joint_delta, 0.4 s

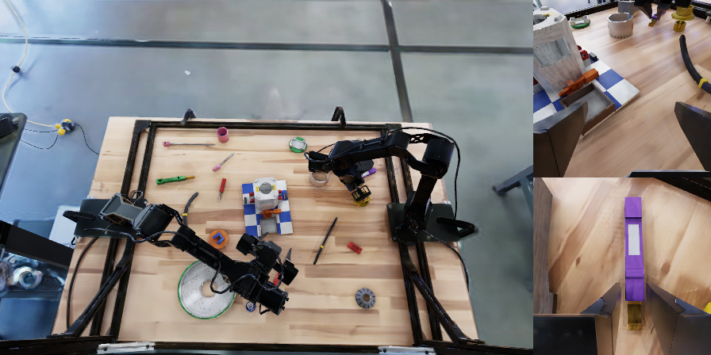R joints -26 105 52 -55 23 130, 154 -296 19, 22 -43 -88, -90 -44 0, 21. L joints -27 139 105 -48 -62 -77, -88 -31 67, 75 -45 -49, -55 -83 -7, 79. Camera -314 6 1024, 42 0 -91, 1 -100 1

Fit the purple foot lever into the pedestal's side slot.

R498491503488499496479 L501469455546503534501
